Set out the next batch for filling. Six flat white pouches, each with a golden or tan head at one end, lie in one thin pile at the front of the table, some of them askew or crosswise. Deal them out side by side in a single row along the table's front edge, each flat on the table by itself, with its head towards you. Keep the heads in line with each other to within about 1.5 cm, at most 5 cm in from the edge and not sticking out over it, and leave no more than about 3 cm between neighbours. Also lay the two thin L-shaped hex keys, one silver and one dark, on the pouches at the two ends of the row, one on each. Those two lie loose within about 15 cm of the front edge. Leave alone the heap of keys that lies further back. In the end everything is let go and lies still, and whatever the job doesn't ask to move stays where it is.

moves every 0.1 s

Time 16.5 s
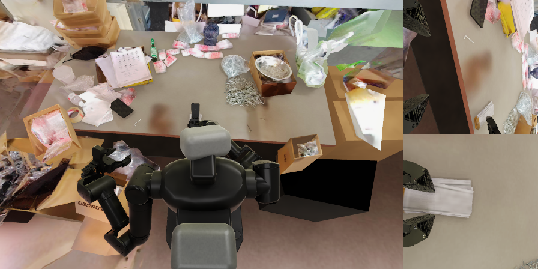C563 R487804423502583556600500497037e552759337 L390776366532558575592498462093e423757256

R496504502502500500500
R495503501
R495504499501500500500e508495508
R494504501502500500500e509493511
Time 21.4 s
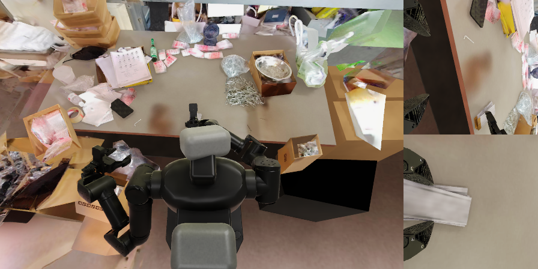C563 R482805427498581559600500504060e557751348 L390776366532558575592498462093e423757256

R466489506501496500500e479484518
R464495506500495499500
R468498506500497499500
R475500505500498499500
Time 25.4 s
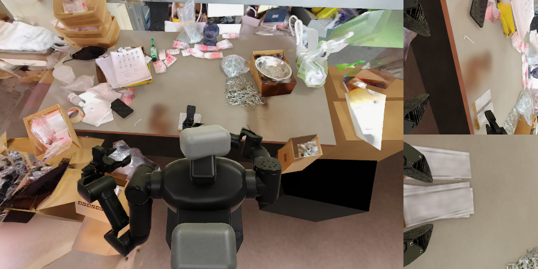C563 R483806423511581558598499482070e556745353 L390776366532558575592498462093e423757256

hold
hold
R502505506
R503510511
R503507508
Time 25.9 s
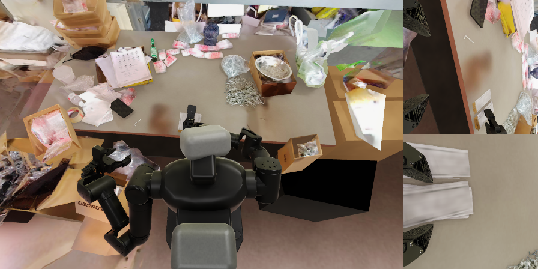C563 R484808425511581558598499482070e556745354 L390776366532558575592498462093e423757256

R501502503
R500499501500500500495
R501499501500500500495
R501499501500500500494
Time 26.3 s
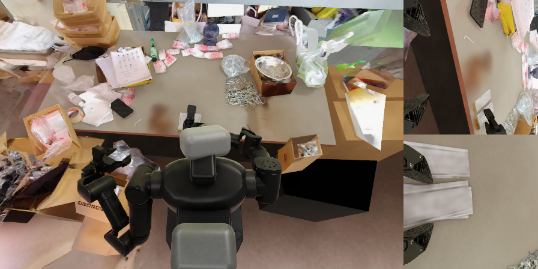C563 R484808425511581558598499482066e555745354 L390776366532558575592498462093e423757256

R501499501500500500494
R501499501500500500494
R501499501500500500494
R501499501500500500494
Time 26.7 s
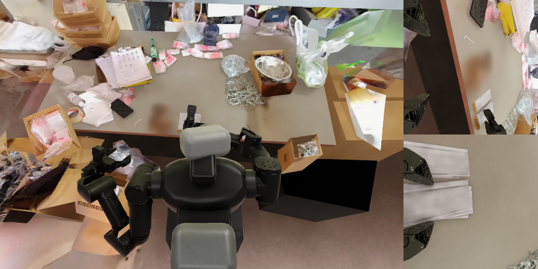C563 R484808425511581558598499482060e555745354 L390776366532558575592498462093e423757256

R500500501500501500494
R500500501501501500495
R500500501501500500495
R504493498500500500507
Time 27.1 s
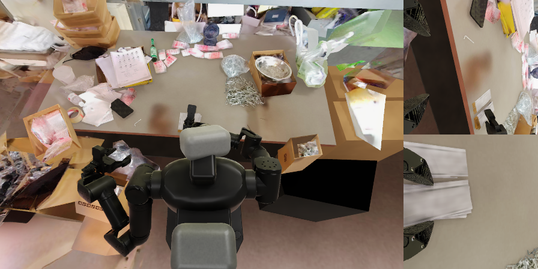C563 R484808426512581558598499482060e556745354 L390776366532558575592498462093e423757256

R508486497
R522485497500501500500
R536488494500502500500e536494500
R540494493500503500500e539495497
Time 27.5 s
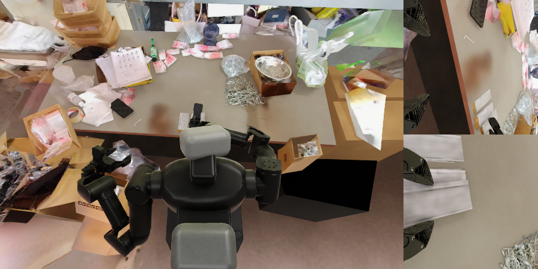C563 R495802424513581558598499479060e566744354 L390776366532558575592498462093e423757256

R536496494
R528499493500501500500
R523500494
R510500496
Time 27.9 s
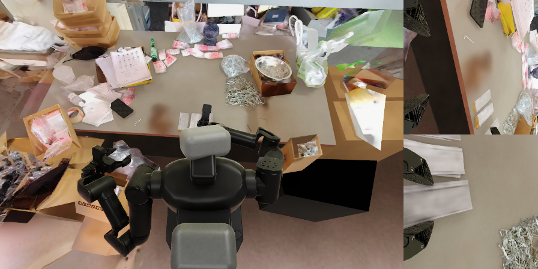C563 R506802422514580558598499478060e577743352 L390776366532558575592498462093e423757256

R504501499
hold
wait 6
R512500500500501500500
R525501500
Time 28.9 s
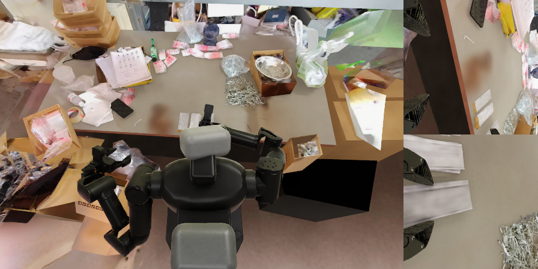C563 R509802422514581558597499478060e580742350 L390776366532558575592498462093e423757256

R542503500
R551503499
R558504499
R557503499500501500500
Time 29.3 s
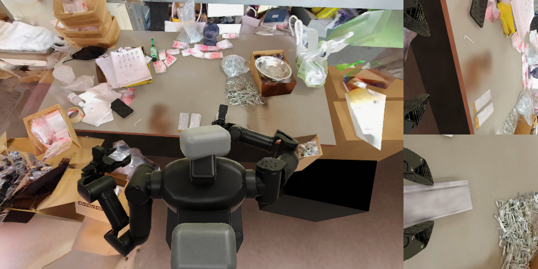C563 R530803422514581558597500477060e596738344 L390776366532558575592498462093e423757256

R557504499
R555505499
R547508499
R539510499
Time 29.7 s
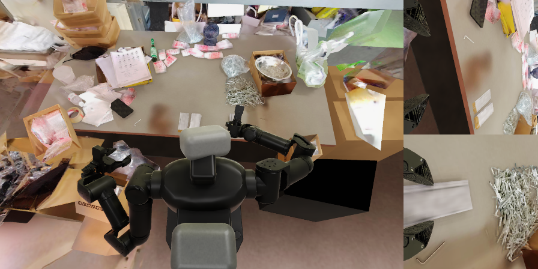C563 R551806423514581558597500477060e609732336 L390776366532558575592498462093e423757256

R523513498
R513516499e500507493
R503511499e497508497
R501505499
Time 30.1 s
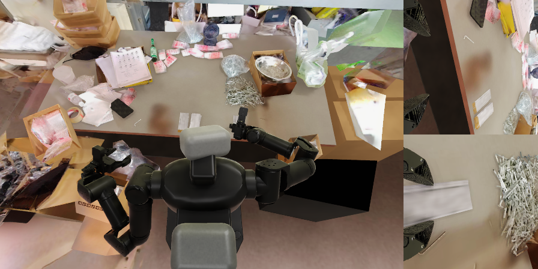C563 R556810423514581557597499476060e611732333 L390776366532558575592498462093e423757256

R499500501500501500514
R499501500500501500510
R499501500500500500507
hold
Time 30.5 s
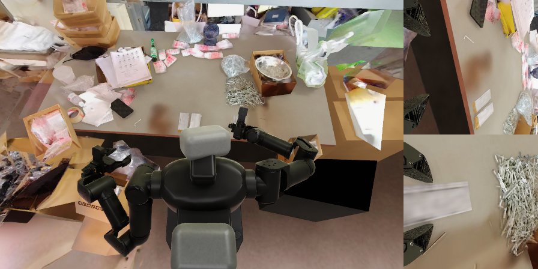C563 R555810423515581557597500476069e610732333 L390776366532558575592498462093e423757256

hold
hold
R496489500
R491478500
R469477504
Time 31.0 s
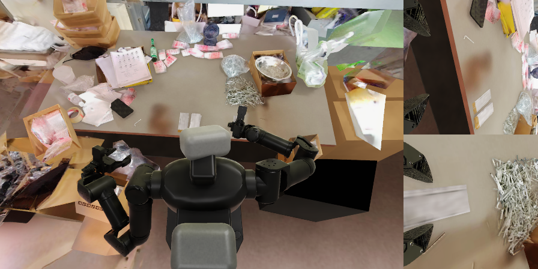C563 R552805422516581557597499475069e609733335 L390776366532558575592498462093e423757256

R450484505501501500500
R437493503
R440499502
R441501502499501500500
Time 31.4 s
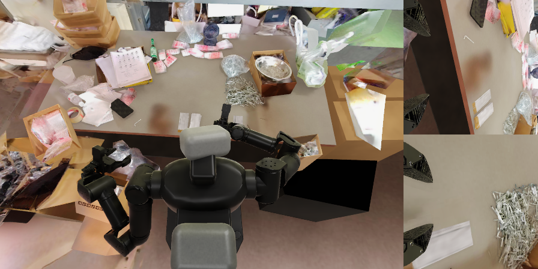C563 R529802423516581557597499474069e594740344 L390776366532558575592498462093e423757256

R441500502
R440500503e448517515
R441501502500501500500e447514512
R442502501
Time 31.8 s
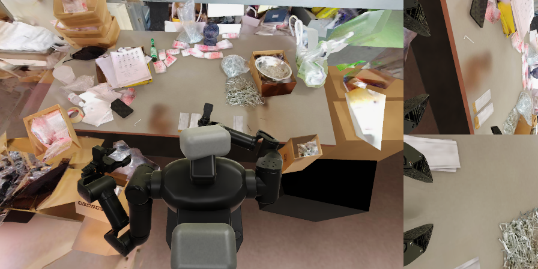C563 R505802424517581557596499473069e572746350 L390776366532558575592498462093e423757256

R443502502
R451503502500501500500
R458504501e460493510
R475508501
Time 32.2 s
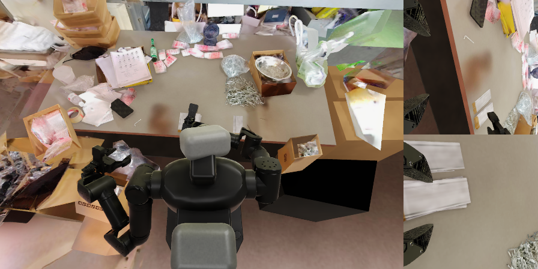C563 R485804424517581556596500472069e555745354 L390776366532558575592498462093e423757256

R486510502
R496507501
R498502499
hold
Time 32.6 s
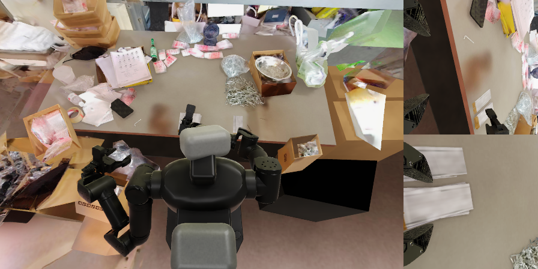C563 R483806424517581556596499472069e551745354 L390776366532558575592498462093e423757256

hold
R502506504
R503511510
R503508507
R501501502
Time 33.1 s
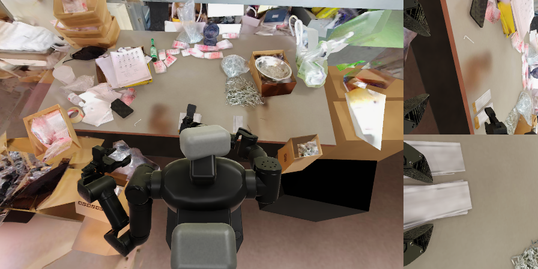C563 R484809427517581556596499471069e551745354 L390776366532558575592498462093e423757256

R499499500500500500495
R499499500500500500495
R499499500500500500494
R500500500500500500494
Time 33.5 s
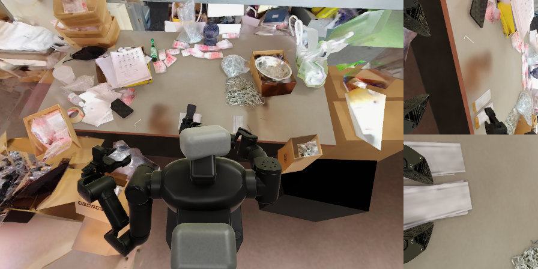C563 R484809427517581556596499471064e551745354 L390776366532558575592498462093e423757256

R500500500500500500494
R500500500500500500494
R500500500500500500494
R500500500500500500494
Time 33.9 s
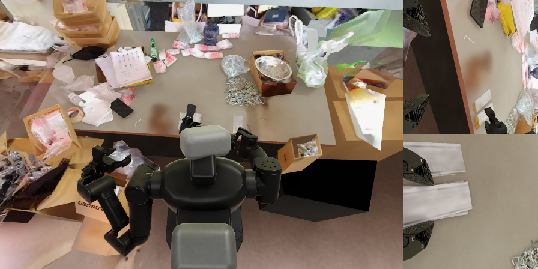C563 R484809427517581556596499471060e551745354 L390776366532558575592498462093e423757256

R500500500500500500495
R500500500500500500495
R504492500500500500507
R508484499
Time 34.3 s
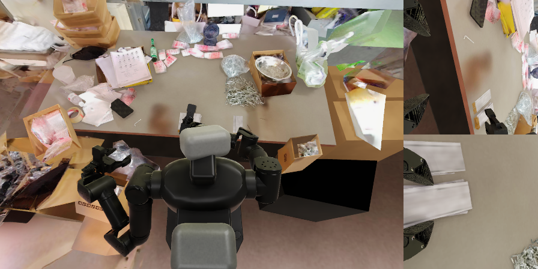C563 R485807426518581556596499471060e553745354 L390776366532558575592498462093e423757256

R523483497501499500500
R535487494e543494502
R540494492500498500500e545493499
R535495493
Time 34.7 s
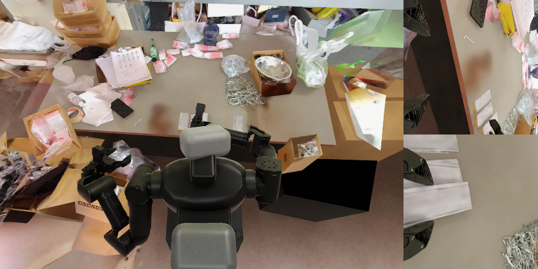C563 R499803424517581557596499473060e567743354 L390776366532558575592498462093e423757256

R528497493
R522499494
R511499497
R503499499
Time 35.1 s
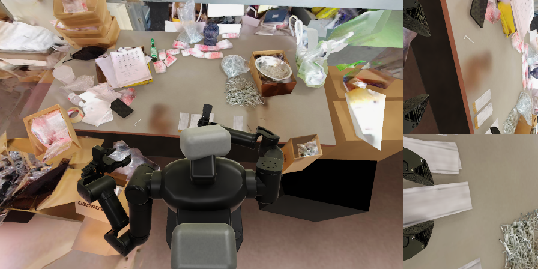C563 R506802423517581557596499474060e576742352 L390776366532558575592498462093e423757256

R498499499
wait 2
R510500500500499500500
R521501500
R538503502
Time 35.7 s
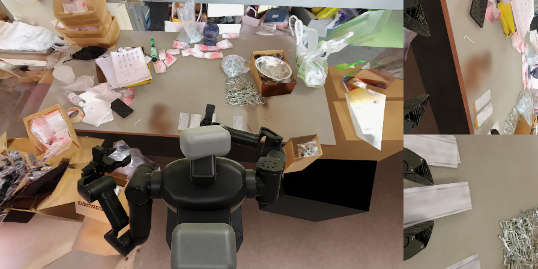C563 R512803423516581557597499475060e581741351 L390776366532558575592498462093e423757256

R544503501
R549504501500500500500
R547505501
R540509501
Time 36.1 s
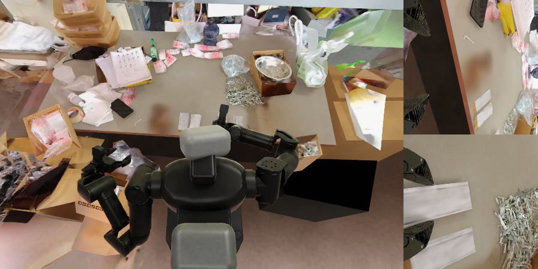C563 R531805424515581557597499475060e595738345 L390776366532558575592498462093e423757256

R532511501
R517512499
R508512499
R502509499
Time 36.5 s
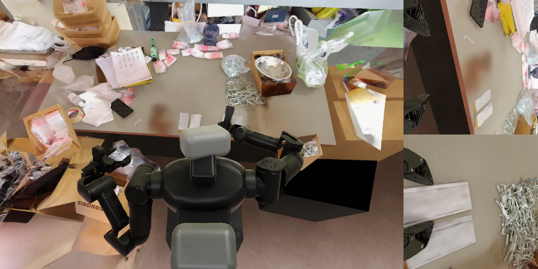C563 R537809424515581557597499475060e599737342 L390776366532558575592498462093e423757256

R501505499
R500501500500499500514
R500501500500499500510
R501501500500500500507
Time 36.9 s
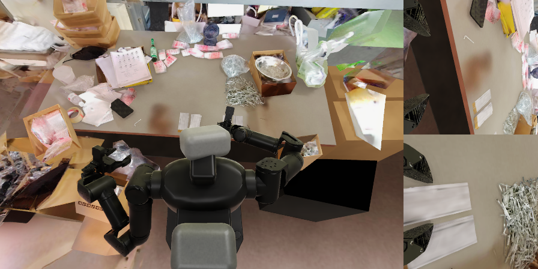C563 R537810424515581557597499476069e599737342 L390776366532558575592498462093e423757256

hold
hold
hold
R497490500
R493479500500499500500
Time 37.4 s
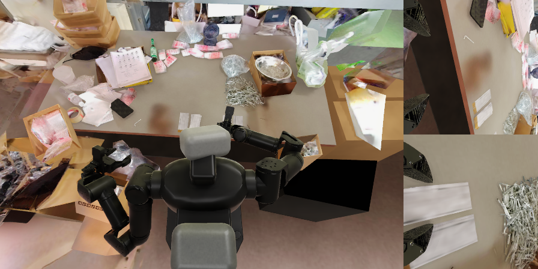C563 R537808423515581557597499475069e598737343 L390776366532558575592498462093e423757256

R472477502501495500500
R457482503501494500500
R445492500500492501500
R446498500500492500500
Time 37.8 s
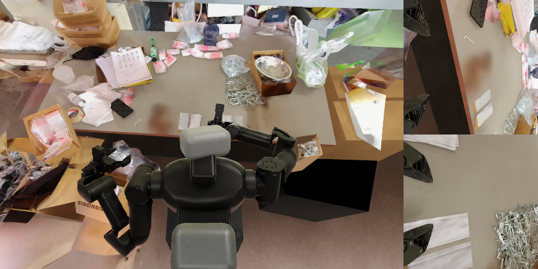C563 R519803423509581558599500484069e590738349 L390776366532558575592498462093e423757256

R447501500500493499500
R446500500500493500500
R448501500500493500500
R449501500500493500500
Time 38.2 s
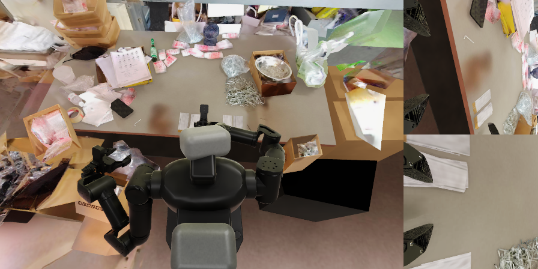C563 R497803423504581559600500494069e576740354 L390776366532558575592498462093e423757256

R456503500500494500500
R464504501501495499500
R479508501501497499500
R488510500
